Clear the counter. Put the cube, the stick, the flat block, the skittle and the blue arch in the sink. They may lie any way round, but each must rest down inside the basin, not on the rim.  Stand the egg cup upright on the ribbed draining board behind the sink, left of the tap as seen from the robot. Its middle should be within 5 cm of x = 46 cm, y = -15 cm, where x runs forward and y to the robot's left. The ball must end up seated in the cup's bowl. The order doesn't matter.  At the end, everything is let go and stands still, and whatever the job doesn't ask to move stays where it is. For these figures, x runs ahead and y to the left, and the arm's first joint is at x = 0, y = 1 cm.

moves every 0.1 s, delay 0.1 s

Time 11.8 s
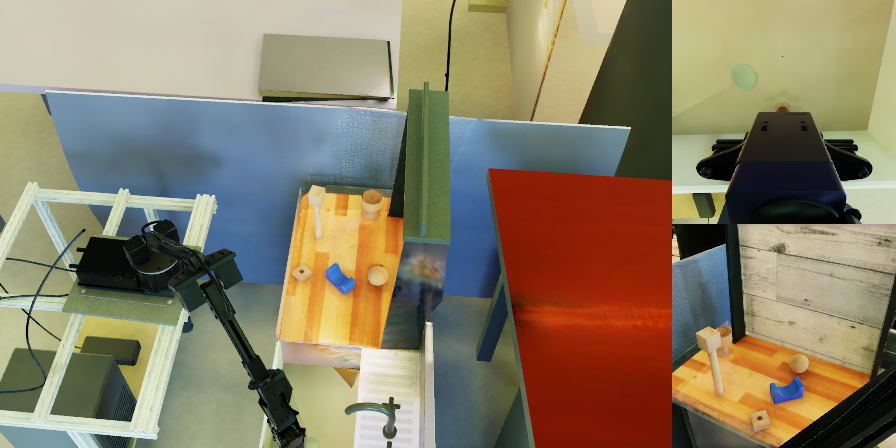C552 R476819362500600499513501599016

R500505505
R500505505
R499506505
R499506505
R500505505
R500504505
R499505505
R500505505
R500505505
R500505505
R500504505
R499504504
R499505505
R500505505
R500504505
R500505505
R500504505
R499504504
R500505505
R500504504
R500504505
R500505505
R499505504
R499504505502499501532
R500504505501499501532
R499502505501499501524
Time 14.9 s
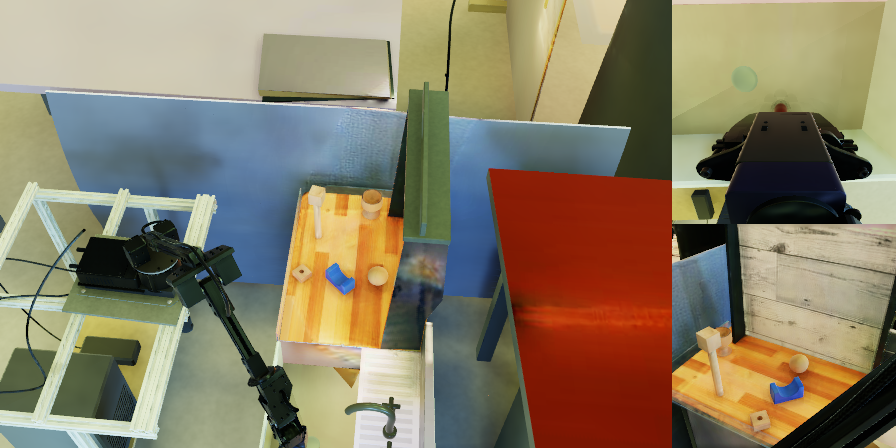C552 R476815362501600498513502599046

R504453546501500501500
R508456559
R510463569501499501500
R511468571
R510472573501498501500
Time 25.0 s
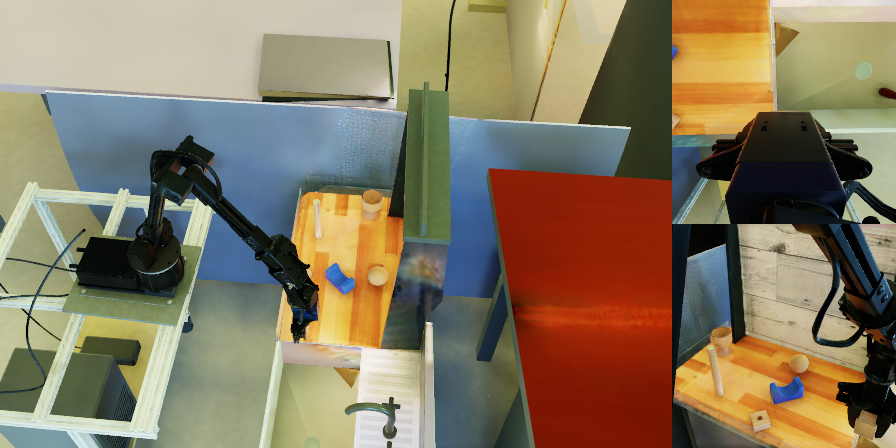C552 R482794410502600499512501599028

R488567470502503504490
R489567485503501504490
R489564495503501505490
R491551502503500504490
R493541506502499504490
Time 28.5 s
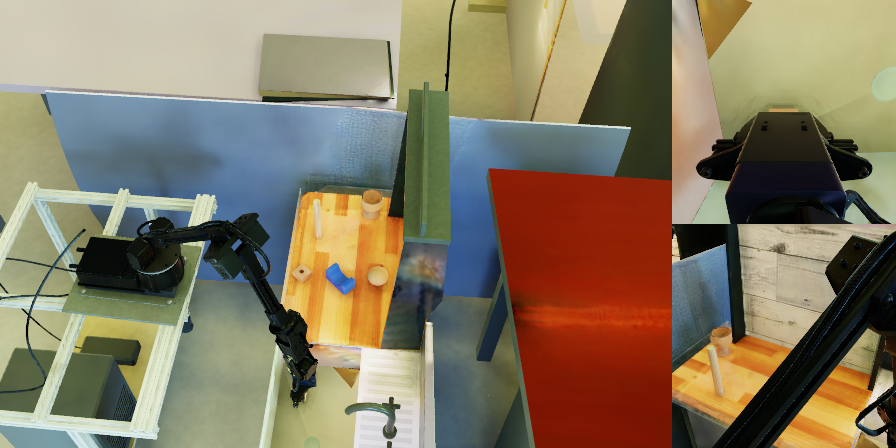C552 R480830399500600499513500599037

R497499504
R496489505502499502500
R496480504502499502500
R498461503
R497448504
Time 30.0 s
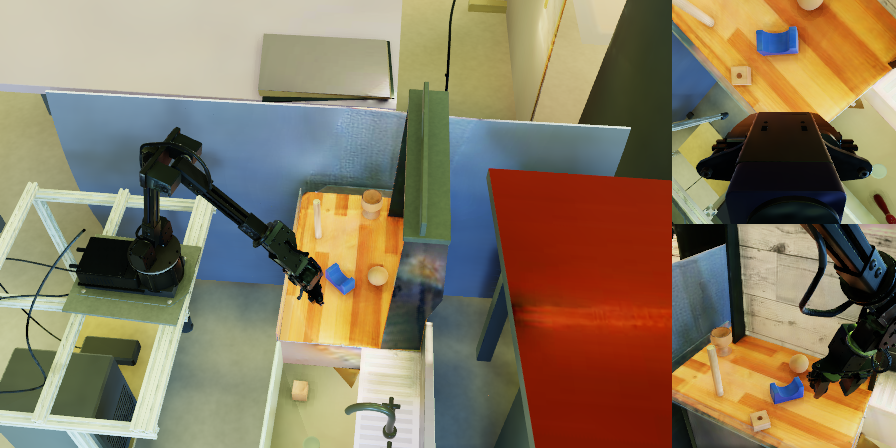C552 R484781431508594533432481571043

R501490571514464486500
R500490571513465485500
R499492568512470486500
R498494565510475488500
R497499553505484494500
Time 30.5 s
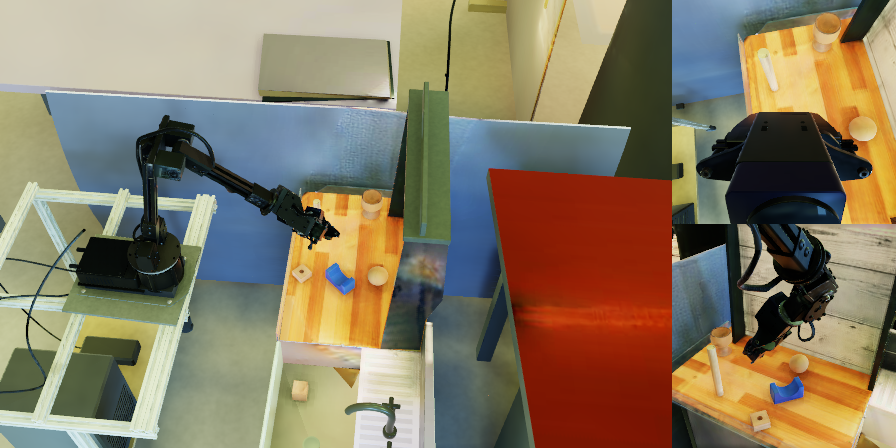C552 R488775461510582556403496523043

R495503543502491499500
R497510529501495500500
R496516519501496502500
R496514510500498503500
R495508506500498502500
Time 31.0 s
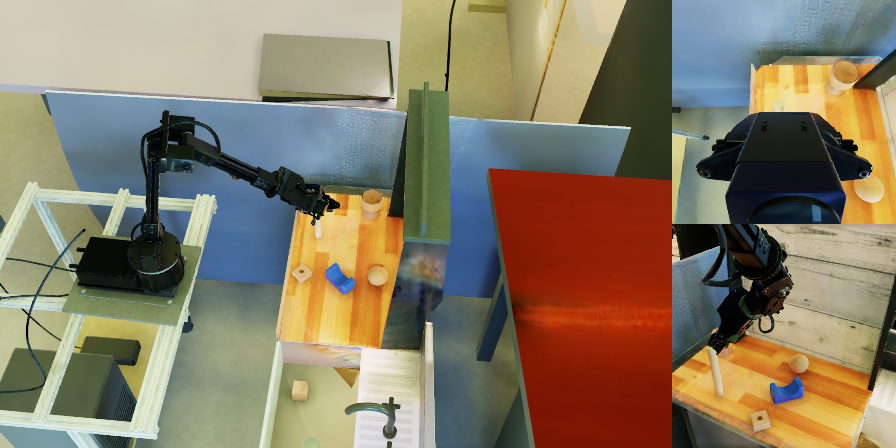C552 R488776475508579560401500513043

R496504503
R497504502
R497504502
R497504502
R497504502
R497504502
R497504502
R497503502
R498502502
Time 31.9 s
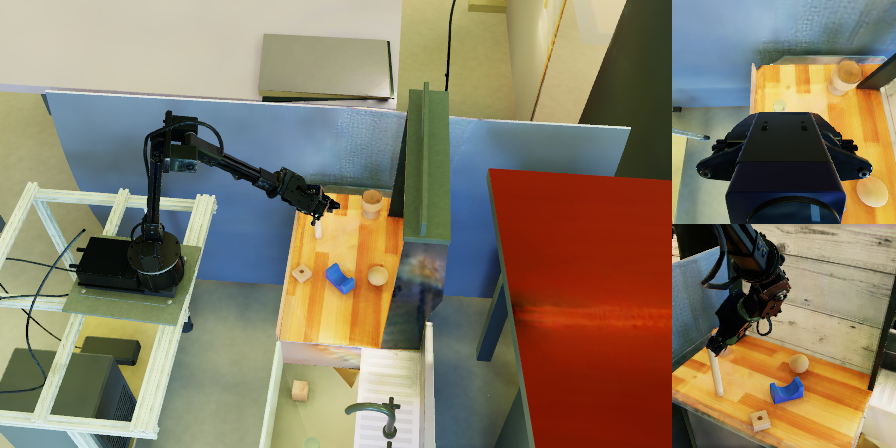C552 R487777475507579560401500512043

R498500501
R498501500
hold
R499508506
R499516513
R497521516
R496522517
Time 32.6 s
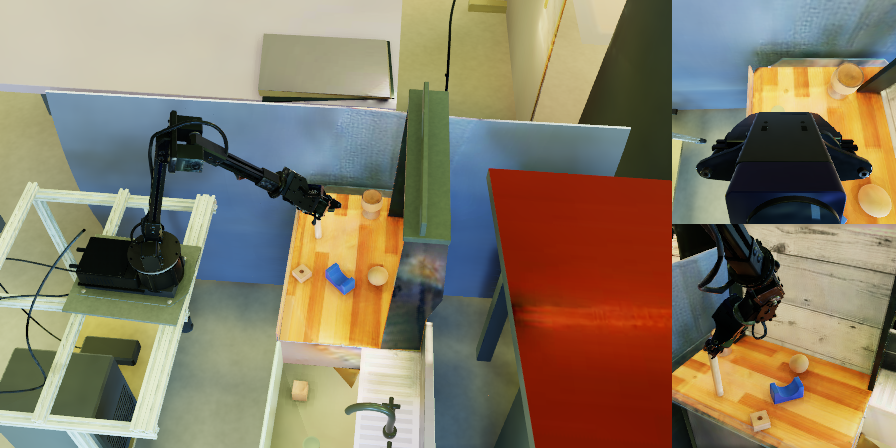C552 R488780478509579561401501512043

R496518513
R497514510
R498507506
R499503502
hold
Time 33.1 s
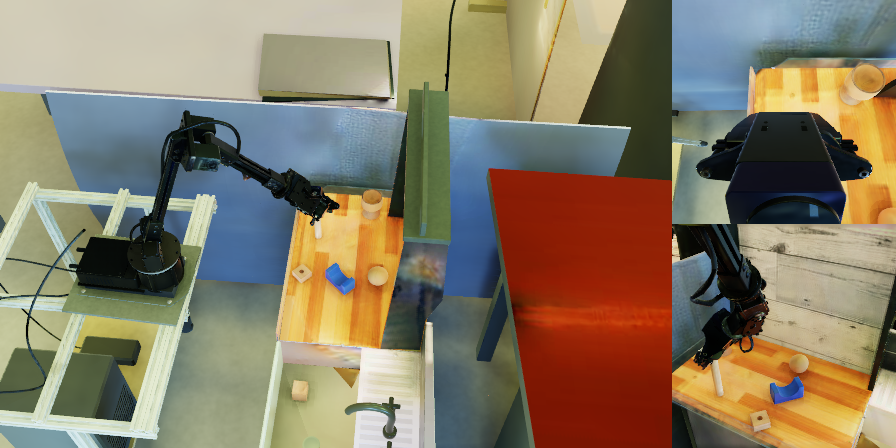C552 R487787483506579561401499511043

hold
hold
R500501499499500500463
R500501498500500501463
R500499499500500500476
R500499499500500500493
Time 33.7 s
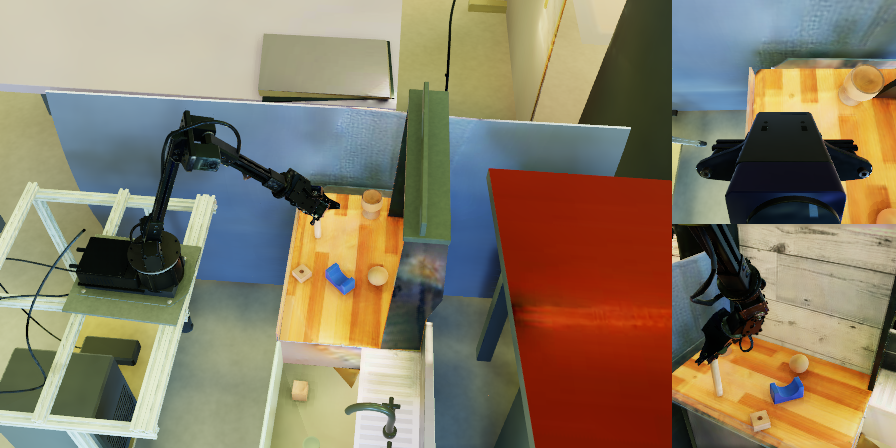C552 R487787483507579561401500511014

R500499500500500501493
R501498499500500500493
R500487499
R500476500
R501463491498501500490
R503452482497501499490
R505461461491501499490
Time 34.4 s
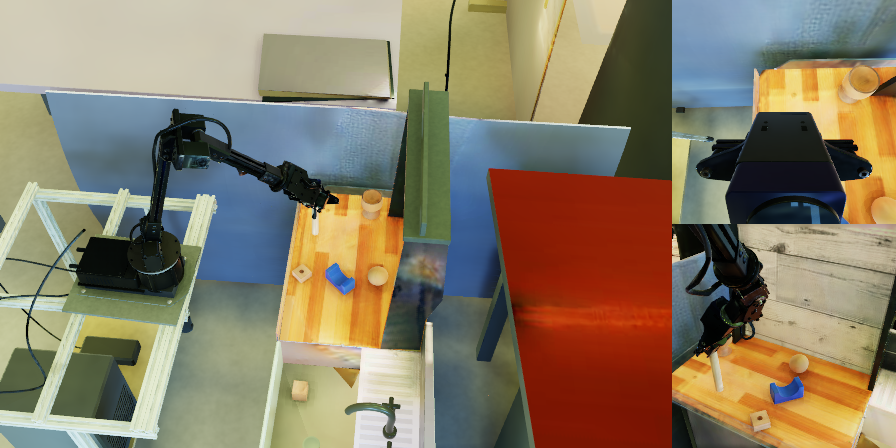C552 R487782482505581558401497512014

R507475442484503499490
R506498430479504500490
R504513427476504501490
R501522427475505503490
R500523428475505503490
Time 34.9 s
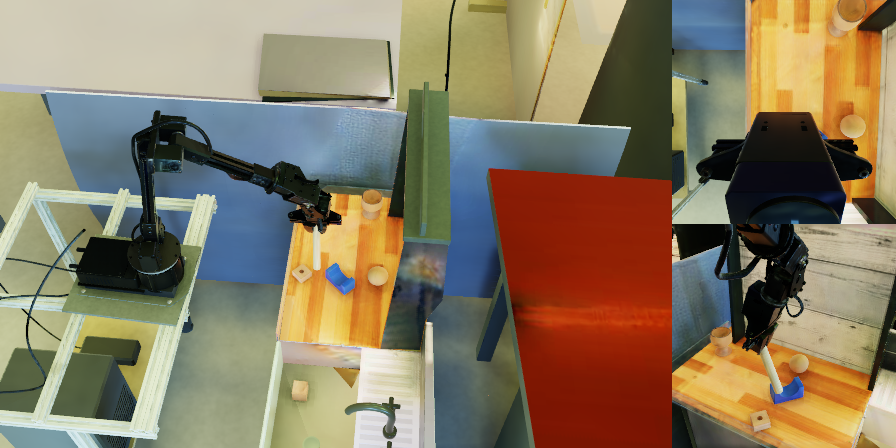C552 R488775455504596528400502509014

R499524429475504504490
R498524429475504504490
R497525429475504504490
R496525430475504504490
R496525430475504504490
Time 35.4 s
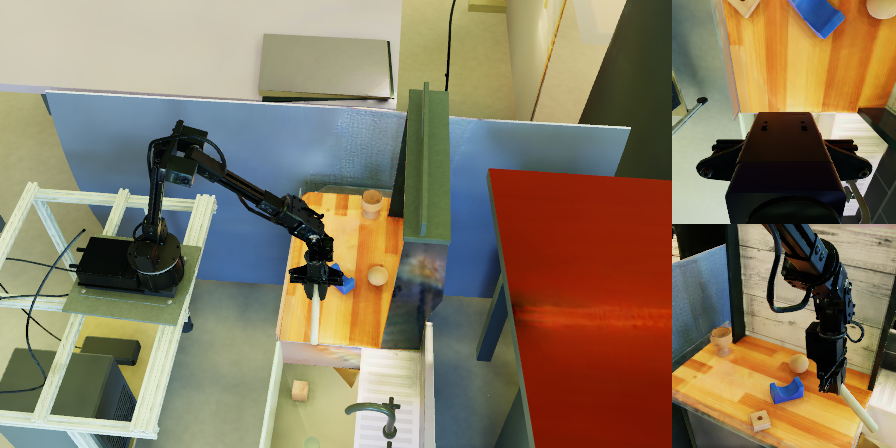C552 R488786422499598481401501510014

R496526431475504503490
R496530433475503503490
R494535435475503504490
R493545444480503504490
R493554451486503504490
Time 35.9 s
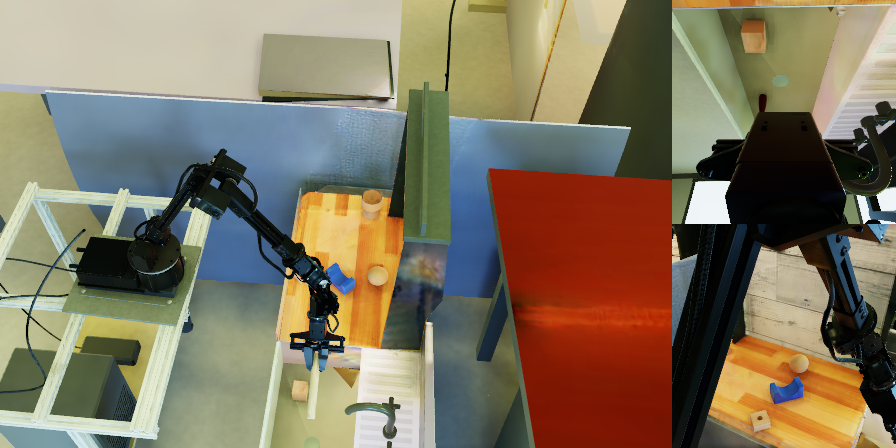C552 R488799391496579439401503511014

R492559464494503504490
R491559474498503503490
R491548484
R493539492
R498525498500500500490
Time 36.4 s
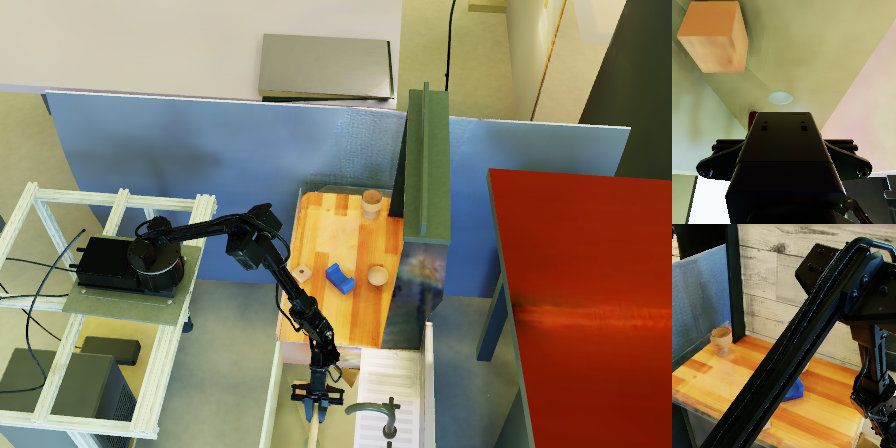C552 R487823379492573432401501513014

R503517503500498500490
R502508502
R502502500
R502499499
R502499499
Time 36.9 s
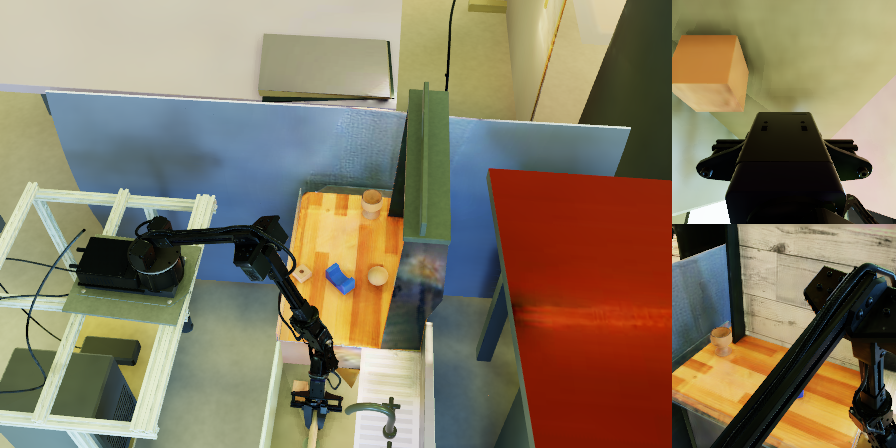C552 R486829379492573432401500512014

R502499499
R502499498
R502499499
R502499499
R503498499
R502499499
R502499498
R503499499
R502498498
R502499499
R502499498
R502499499
R503498499
R502498499
R502499499
hold
R502499499
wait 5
R500499500500500500536
R500499500500500500536
R500497500500500500527
R499495500500500500508
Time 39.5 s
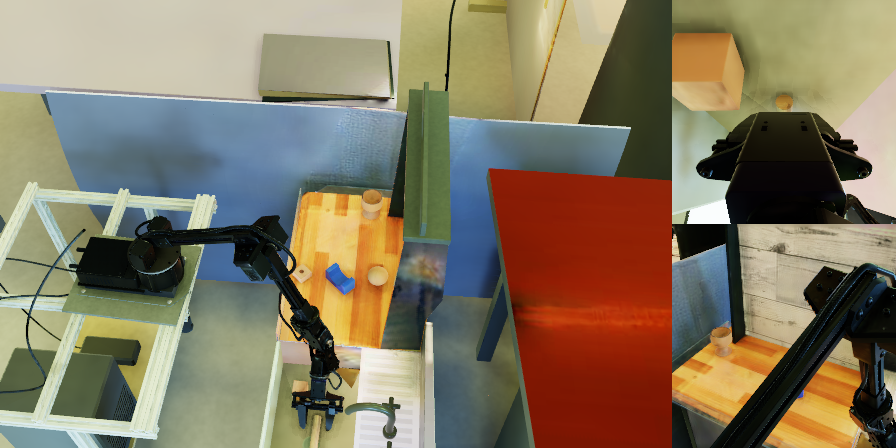C552 R487829379492573432401501512045

R499485500
R499477500
R501458505
R502444510
R505442520502508492500
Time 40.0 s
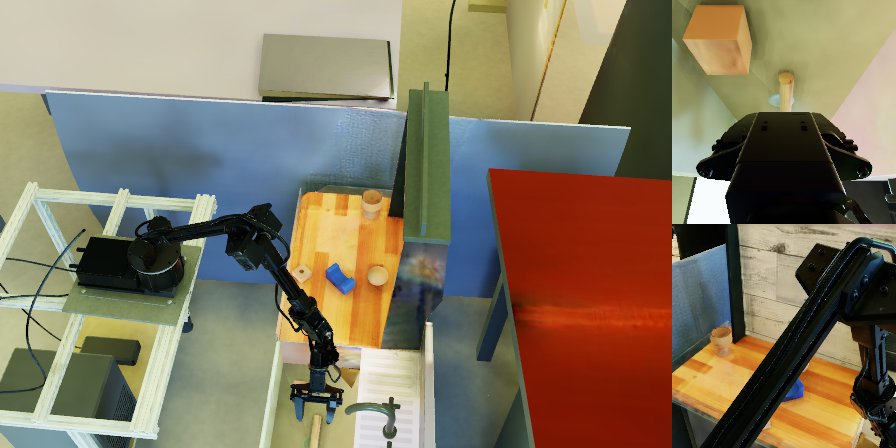C552 R487819380492574433401501512049

R508447529504516485500
R508460533506522481500
R507470534508526478500
R506478535509529478500
R504481535509530480500
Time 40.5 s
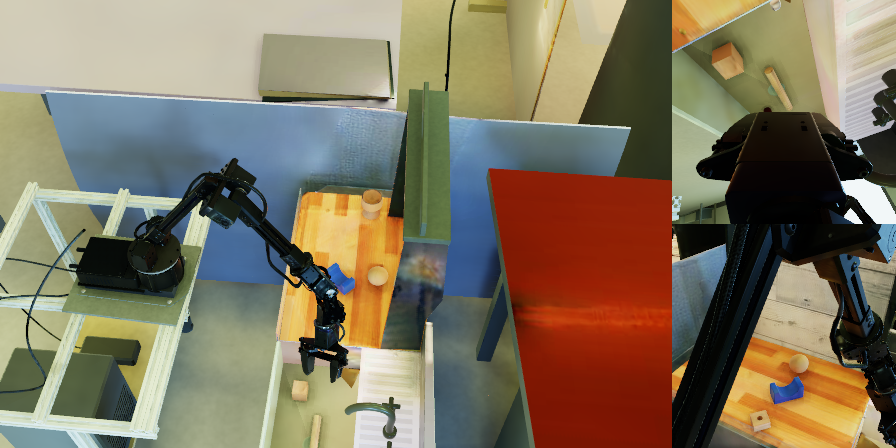C552 R490801393494582443412523542049

R504485537510531482500
R504488539510531483500
R505491540510532485500
R505491540510533487500
R505492540511532488500
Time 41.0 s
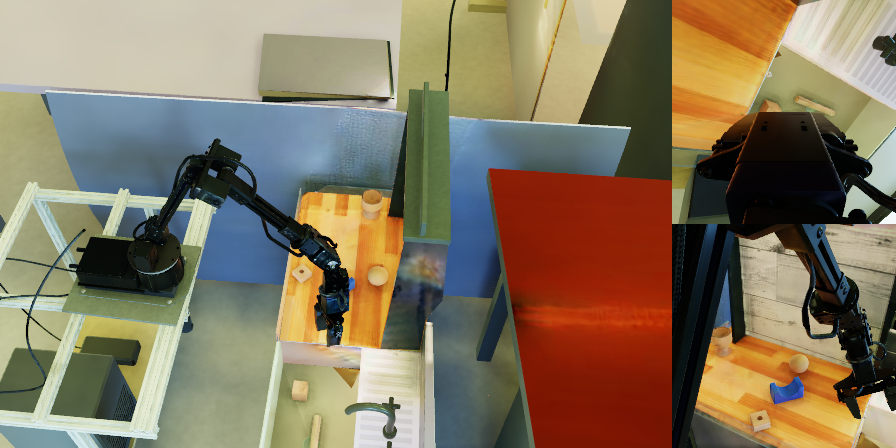C552 R494795412496593464470533589049

R506492540511533488500
R505492539511534491500
R506492540511534492500
R506493540511534493500
R505494540511533495500
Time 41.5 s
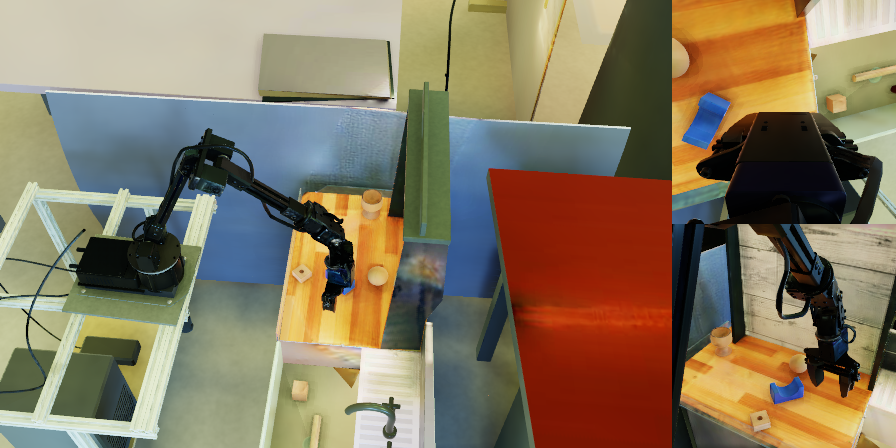C552 R498792431498599485537514592049

R505495542511531497500
R505496545510528498500
R504505536506516500500
R501514527503505501500
R499518515
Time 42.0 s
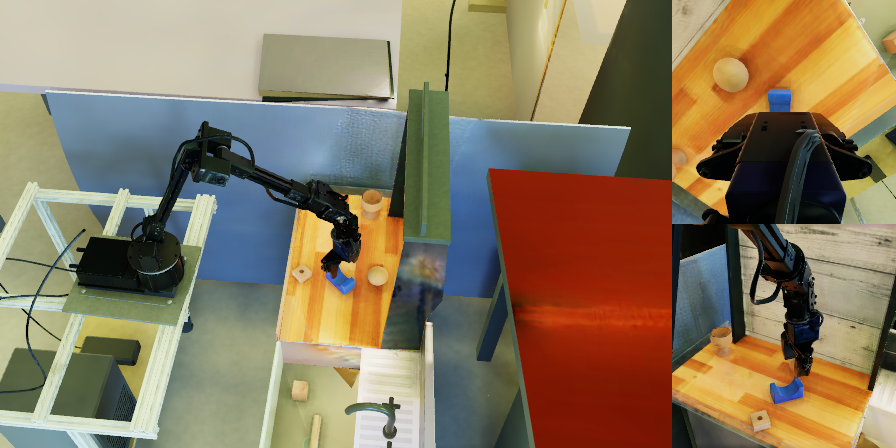C552 R502791448502600501574498567049

R496521507
R497513502
R497506501
R498502501
R498501501
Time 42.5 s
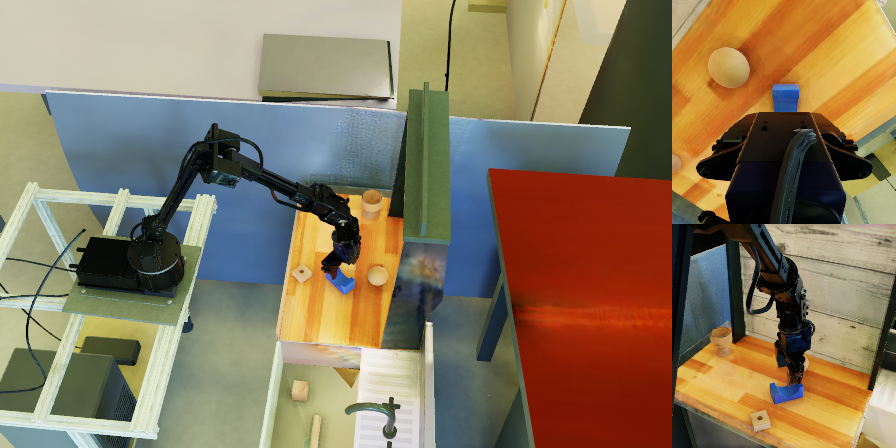C552 R502796450501600501575499567049

R498501501
R498501502
R499501501
R498501501
R498502501
R498502501
R498501501
R498502501
R498501501
hold
R498501501
R498501501
R499501501
R499501501
hold
R498512502
R497522502
R495529501
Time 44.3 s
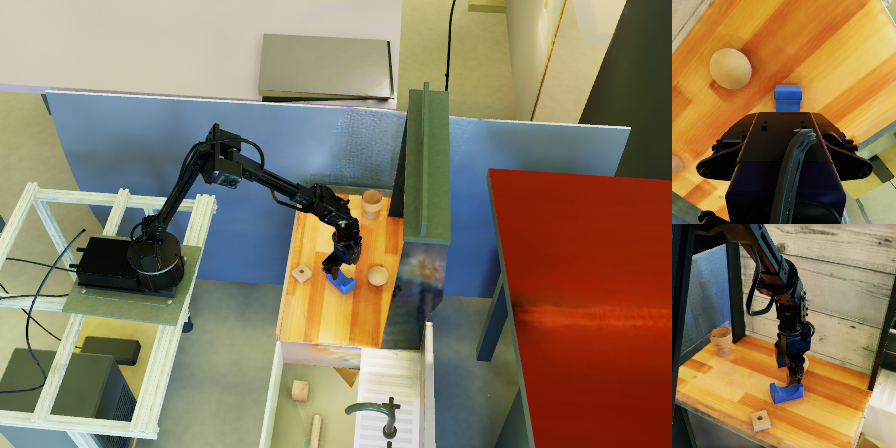C552 R503798451502600502575497566049

R494530501
R495525500
R496518500
R497509500
R498503500
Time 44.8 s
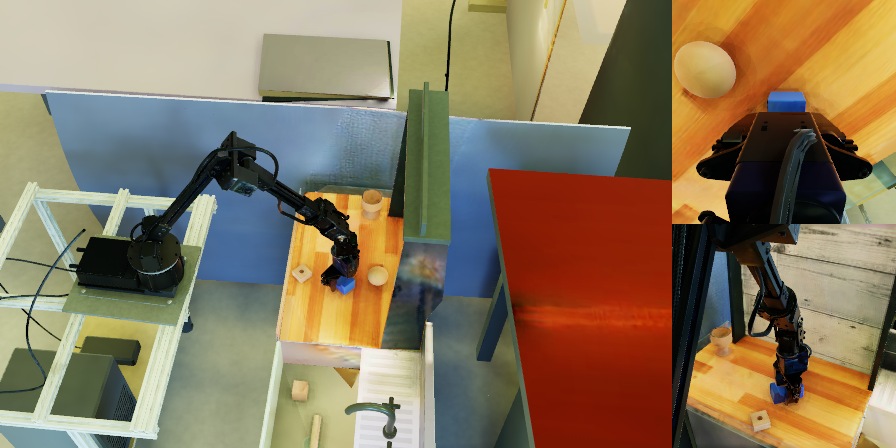C552 R502809451501600501575499566049

hold
hold
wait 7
R500500500500499500469
R501499499500500500469
R501498499500500500481
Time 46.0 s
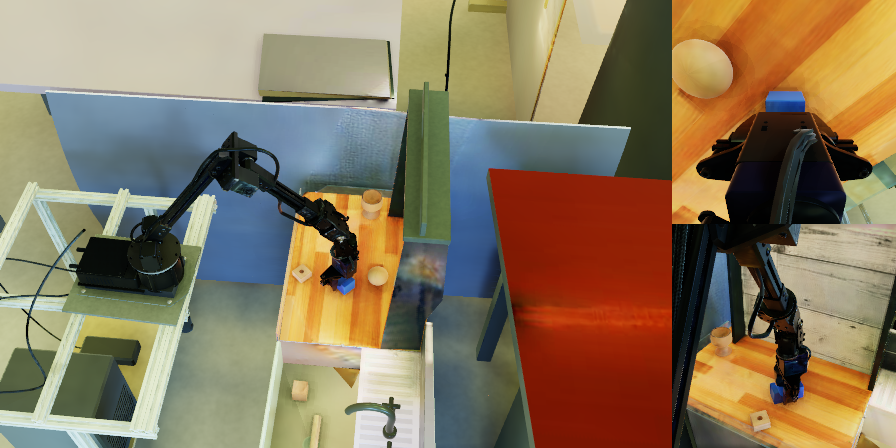C552 R501809451500600502575499566034

R500498499500500500490
R500489499500500500490
R501479499500500500490
R499476484
R501472470500499499490
R499472449500492500490
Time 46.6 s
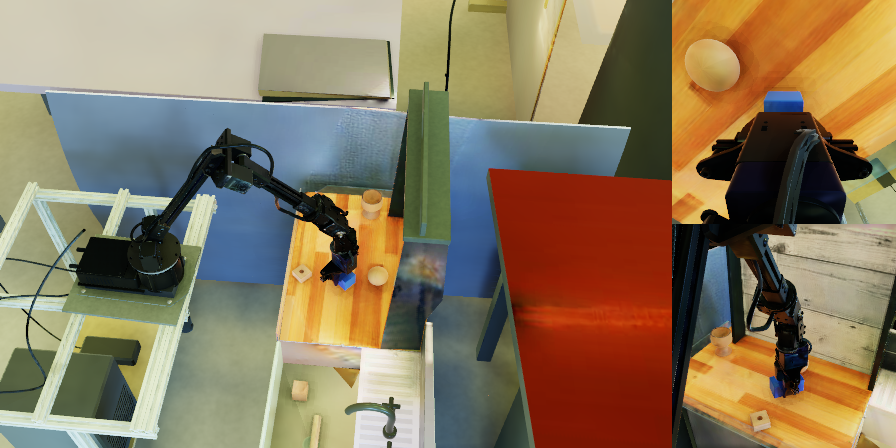C552 R501805451501600502574498567029

R498471432500486500490
R496472425500485499490
R495473424499485499490
R494482425499485500490
R496489425500484499490
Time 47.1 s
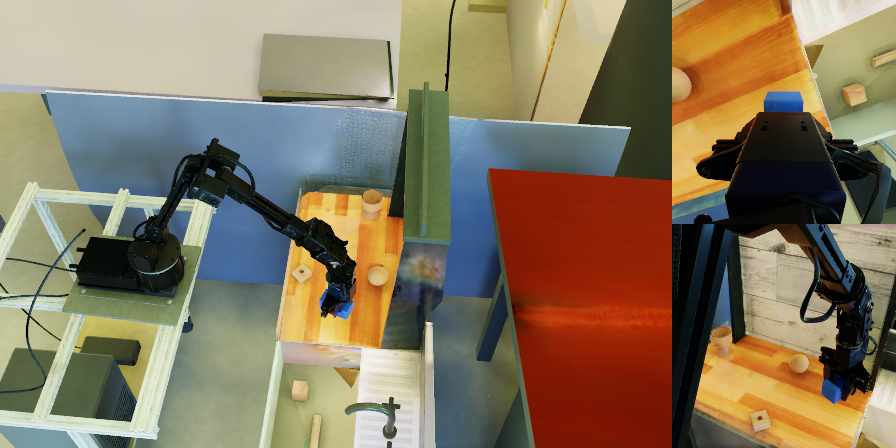C552 R499793423499600501545499589029

R494517434500485500490
R493540443500486500490
R490561464501488503490
R493567477500491502490
R495563489500495502490
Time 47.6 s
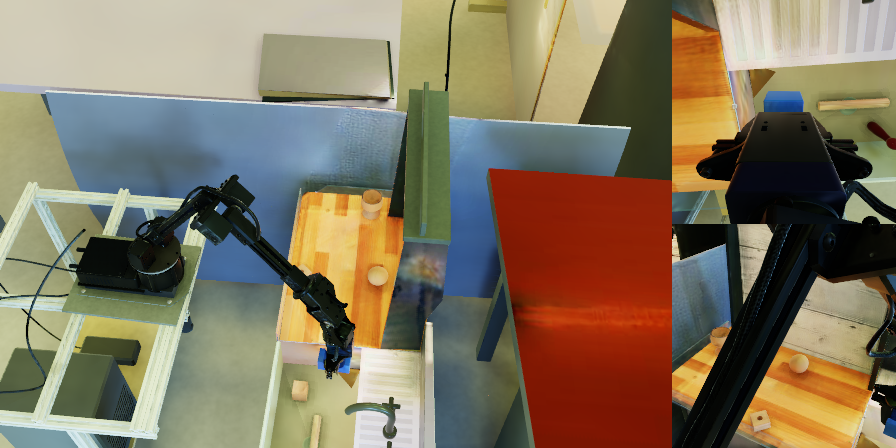C552 R497806400500600500516500599029

R496558496
R498545499
R500535500501499500490
R501523501
R502516502500499500490
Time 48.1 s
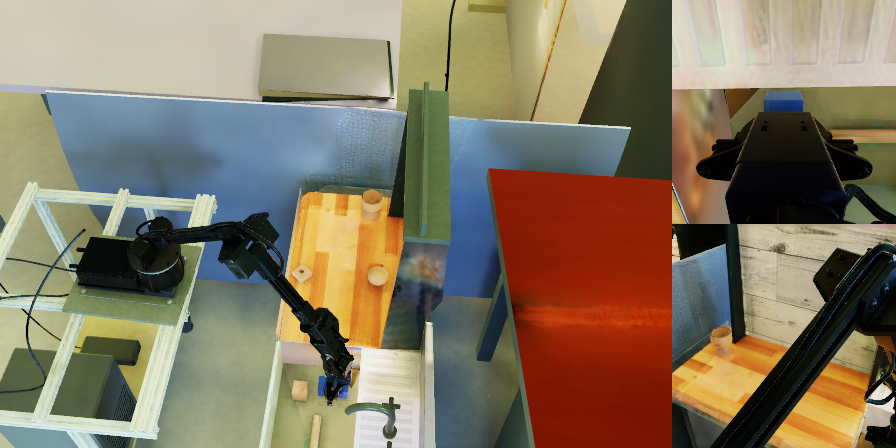C552 R496828399499600501513499599029

R502507501
R501503499
R503499498
R503499499
R503498498
R503499499
R502499499
R502499498
R503499498
R503499499
R502499499
R502498498
R502499499
R502499498
R502499498
R502499498
R502499499
R502499498
R502499499
R502499498
R502499499
R502499499
R502499499
R502499498
R502499498
R503498499499499499527
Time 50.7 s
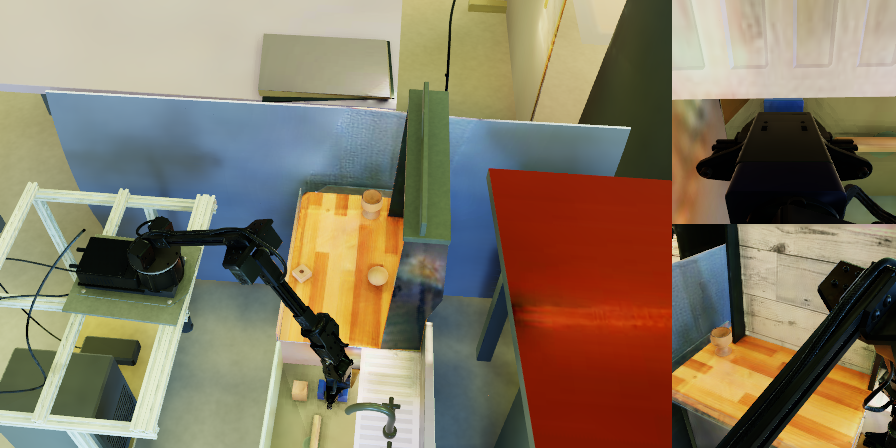C552 R496832399498600501513499599029

R502498498500500500527
R502496498500500500520
R501494499
R502485499
R502476498
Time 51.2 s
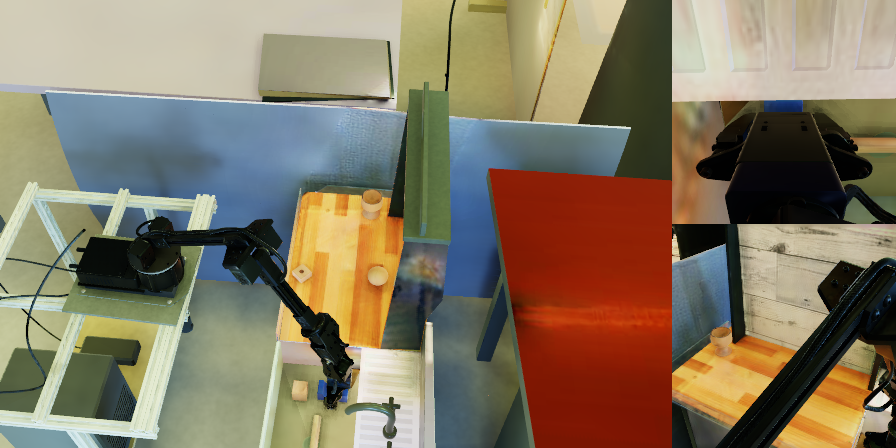C552 R496831399499600501513499599055

R502460498
R501447499
R502436505499498499500
R504430511499496498500
R506434526499490498500
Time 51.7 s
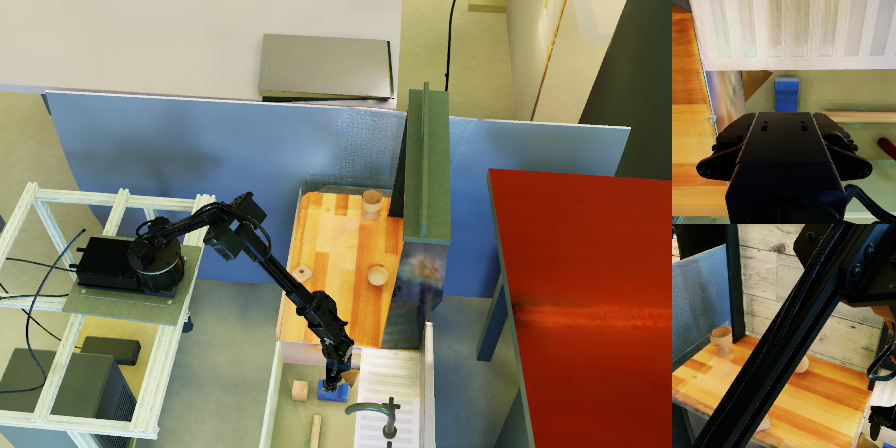C552 R496814399499600501512499599055

R508441538498486498500
R509456554499482499500
R509469565499480499500
R507482572499480500500
R508490574499480500500
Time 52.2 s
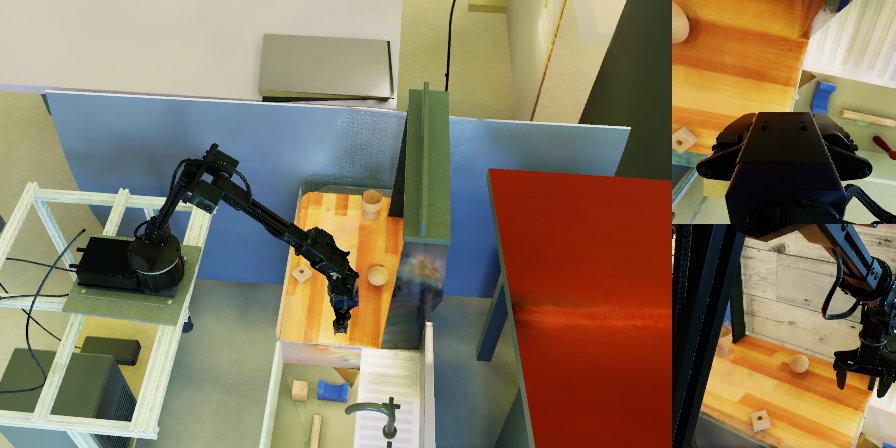C552 R500790421501600501489499599055

R507495575500479501500
R506496575500479501500
R506496575499480501500
R506496575499480500500
R505499575499479500500
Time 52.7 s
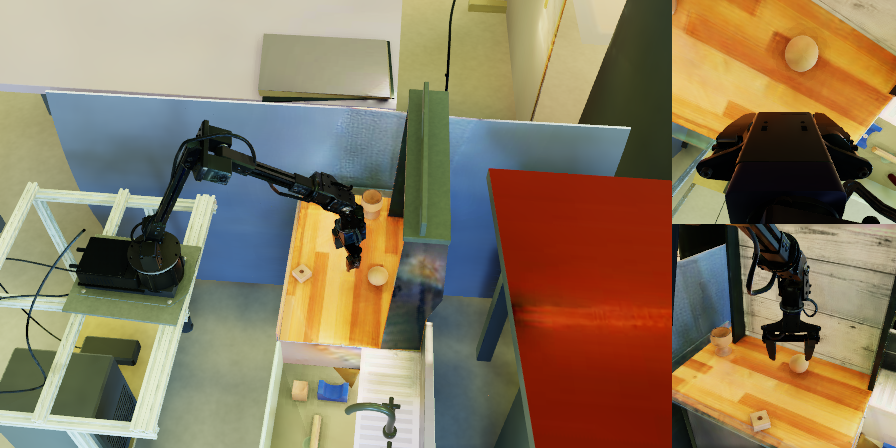C552 R503787454501600501460499592055

R504501574499480501500
R504503567499484501500
R503506559499488501500
R502511543499493501500
R502514531499497501500
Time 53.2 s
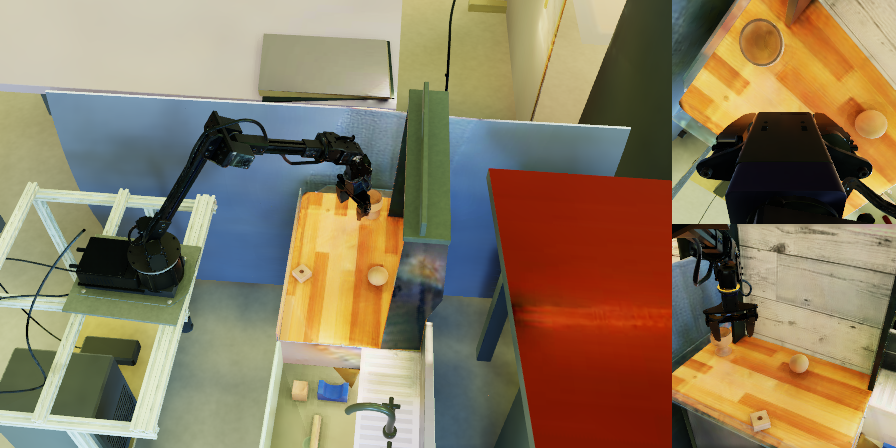C552 R507787484502600502440499580055

R501516516
R502517507
R501511501
R501504500
hold
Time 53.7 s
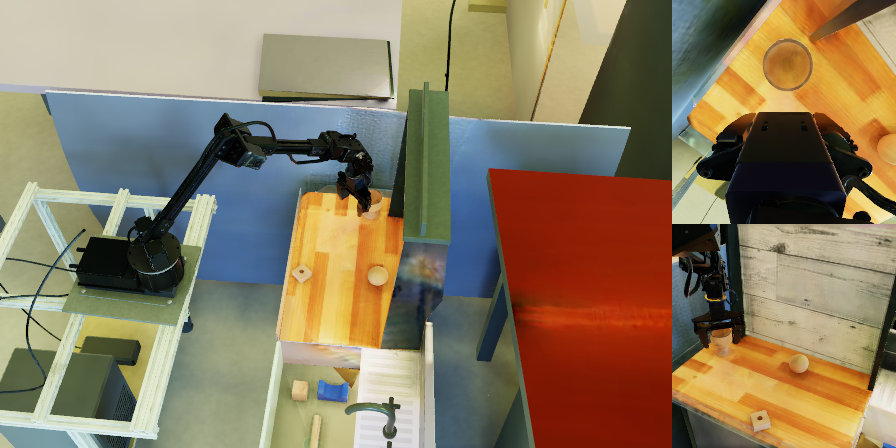C552 R507794491499600501438498579055

R501498499
R502499499
R501498500
R501498499
R502499499
hold
R501498499
R501499499
R502505500
R504510502
R507519504
R511523506
R514520510
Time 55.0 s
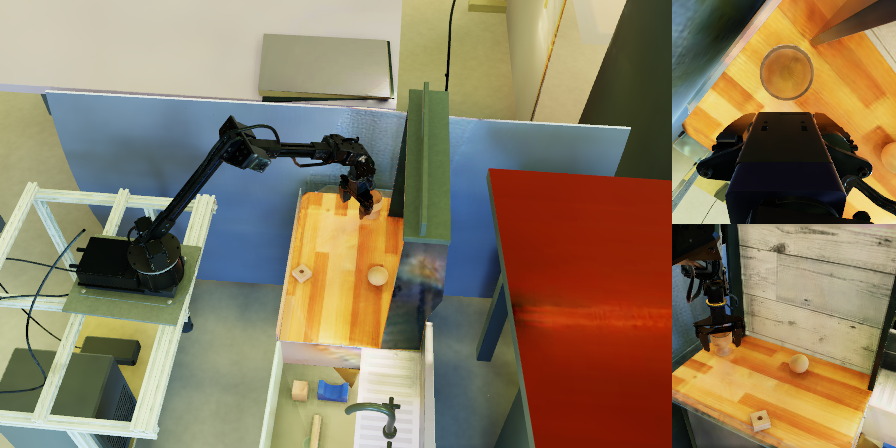C552 R509798492498600501438498579055

R516514511
R515506511
R512503509
R509502506
R506502504
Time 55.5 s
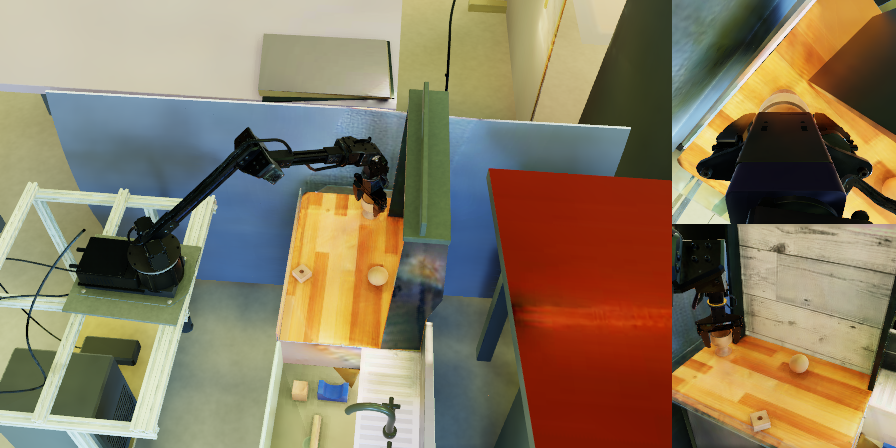C552 R517802498501600503438499579055

R502502501
hold
hold
hold
R500498499
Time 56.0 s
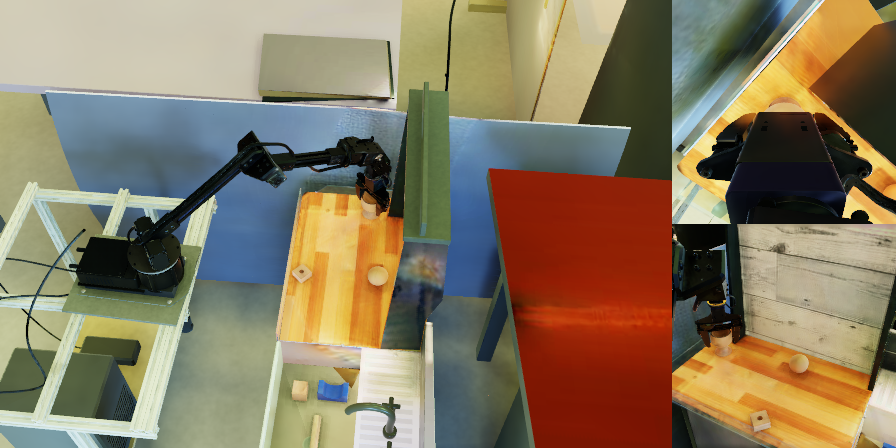C552 R518803498501600502438499578055

hold
hold
hold
hold
hold
R500500500500500500481
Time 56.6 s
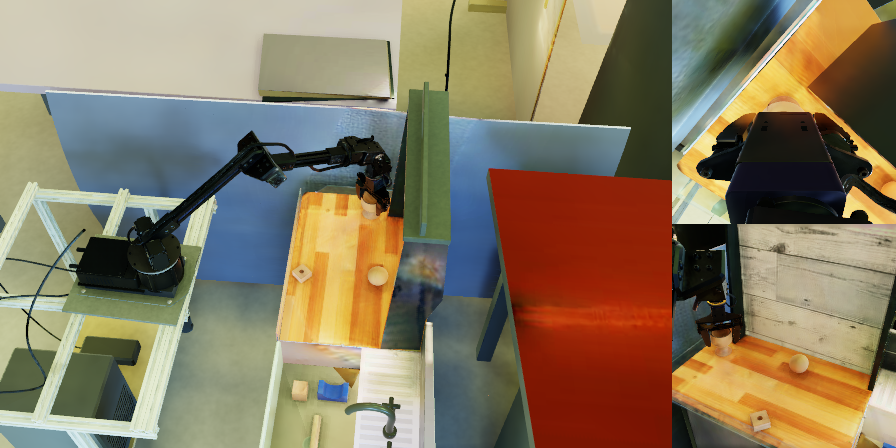C552 R518802498500600501438499579055

R499501500500500500481
R500499500500500500488
R500499500500499500489
R496488500500499500489
R494477500
R490475488500501500490
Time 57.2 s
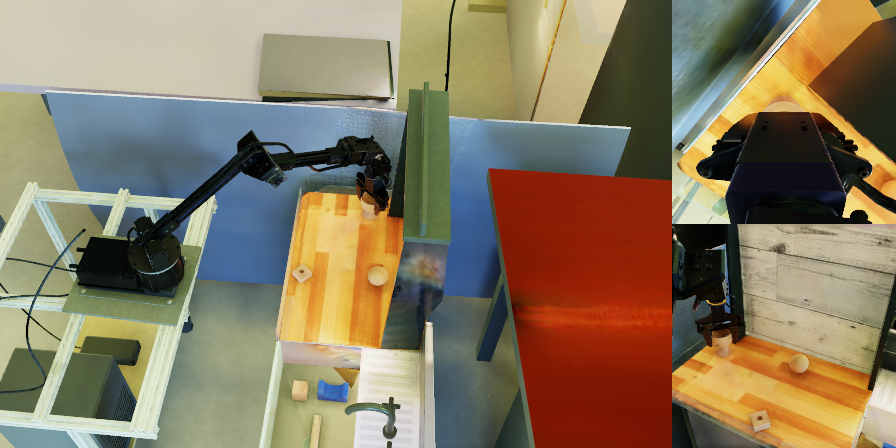C552 R517802498499600501438499579048

R491473477501503499490
R490478453501509499490
R493482435501515497490
R493485422501521498490
R494487420501524497490
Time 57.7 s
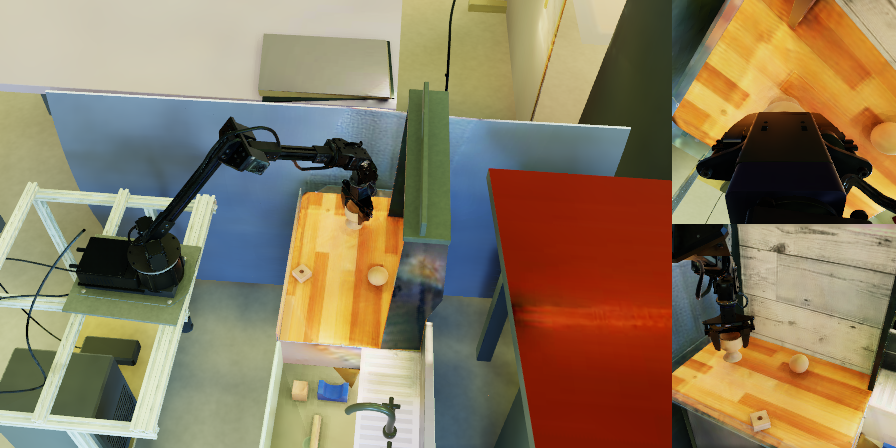C552 R508795486495600499443498582048

R492489422501525497490
R491491423501525498490
R490492422501525498490
R490493422500526497490
R489493421500526498490
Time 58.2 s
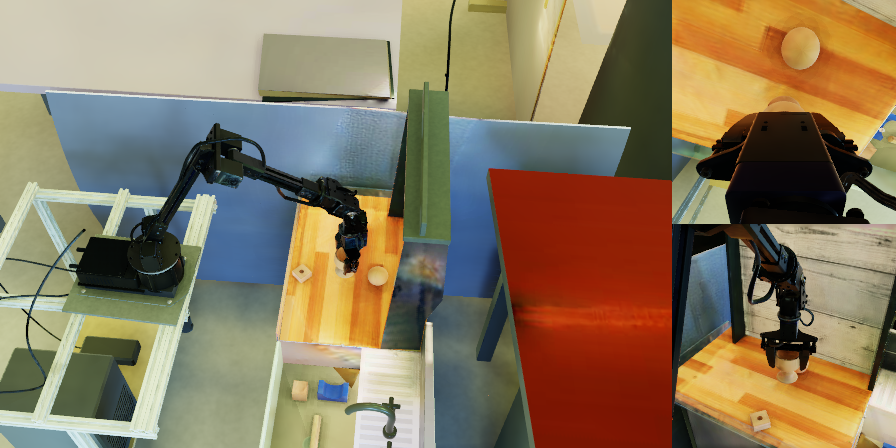C552 R502792449496600500479500598048

R488494421500526498490
R489494421500526498490
R490495421500525498490
R496495429500522498490
R501495438500520498490
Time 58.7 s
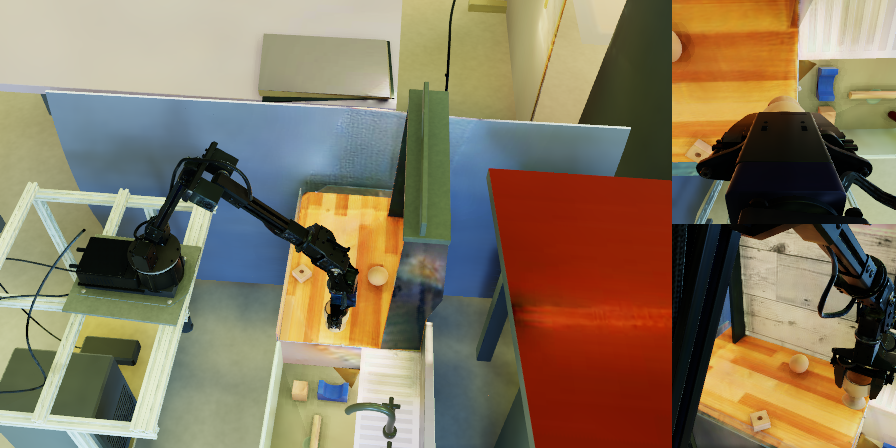C552 R499789416499600500516501599048

R514506454501517500490
R526516464501516500490
R532528473501512500490
R532536480501509501490
R525533488501505501490
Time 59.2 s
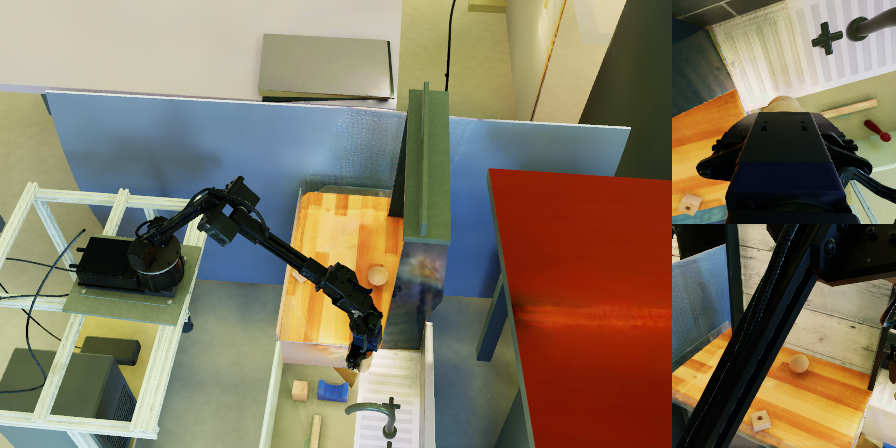C552 R510791398502600499538500593048

R517527494
R511517499501499501490
R510511500
R505506501
R502502501
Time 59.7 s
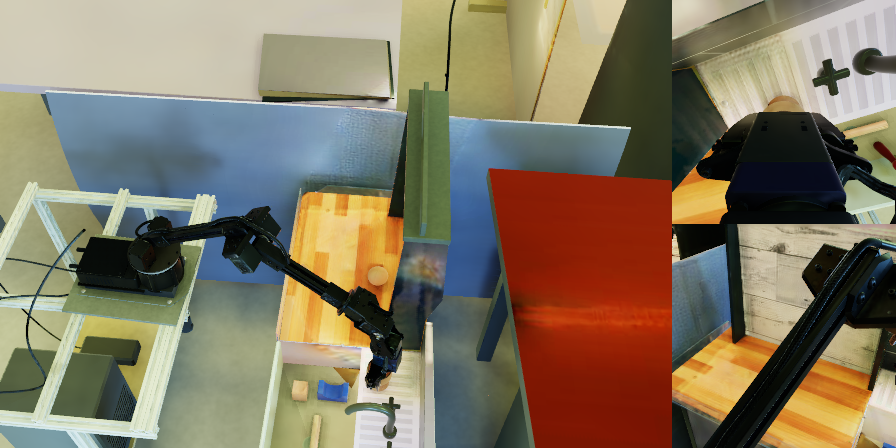C552 R519802394501600500542500591048

R502500502
hold
hold
hold
hold
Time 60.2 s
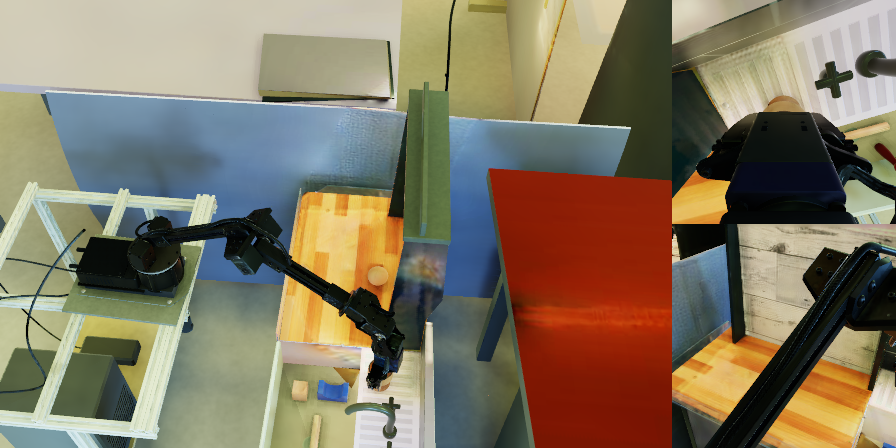C552 R519803394501600500542500591048

R500499501500500500514
R500499501500500500509
R500497500500500500507
R500495500
R493488500
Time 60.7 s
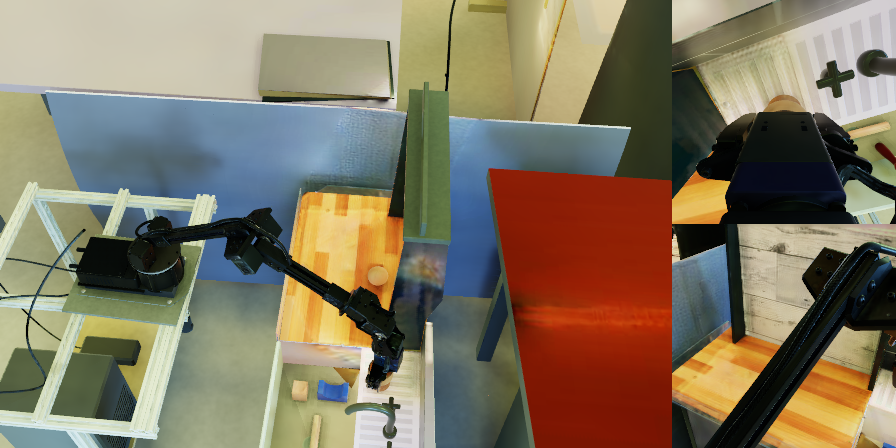C552 R519802395500600500542500591055

R487482499500501499500
R472474504500503499500
R462468508500506498500
R458471523499509497500
R458476534498512497500
